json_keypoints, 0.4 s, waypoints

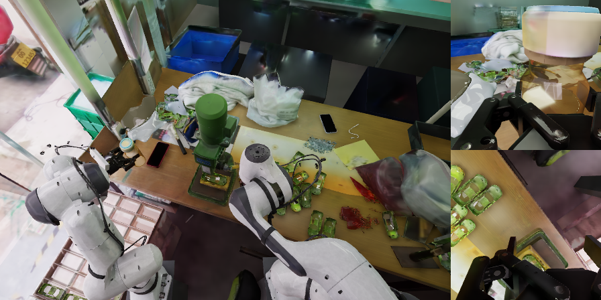R 245 -127 352, 0 1 -100, -55 83 0, 88. L 587 426 165, 69 -71 -11, -72 -70 1, 72. Camera -91 -37 1263, 52 -1 -86, -3 -100 -1
{"right": {"points": [245.2, -127.2, 471.8, 274.8, -171.5, 351.6, 215.6, -81.7, 352.0]}, "left": {"points": [503.7, 511.5, 177.3, 553.9, 393.8, 165.2, 620.0, 458.2, 164.1]}}

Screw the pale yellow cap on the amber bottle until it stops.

{"right": {"points": [269.2, -133.9, 468.1, 309.4, -169.5, 348.1, 228.2, -98.7, 348.2]}, "left": {"points": [410.4, 424.6, 178.5, 440.1, 306.1, 166.5, 486.7, 329.2, 166.1]}}
